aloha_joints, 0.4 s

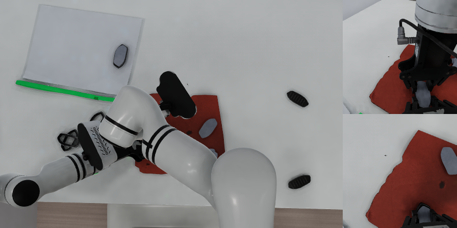R joints 70 113 -144 -55 66 70 118, 315 -49 26, 0 0 -100, -83 -56 0, 25. L joints -55 -99 7 -81 37 24 65, 298 -20 22, 35 -59 -73, -86 -51 0, 29. Camera 282 -191 843, 9 14 -99, 3 -99 -14
[-0.959, -1.728, 0.120, -1.413, 0.652, 0.413, 1.138, 0.47, 1.214, 1.964, -2.506, -0.956, 1.152, 1.213, 2.062, 0.40]

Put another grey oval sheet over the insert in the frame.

[-0.962, -1.729, 0.123, -1.408, 0.647, 0.407, 1.137, 0.30, 1.214, 1.968, -2.506, -0.951, 1.151, 1.213, 2.062, 0.64]
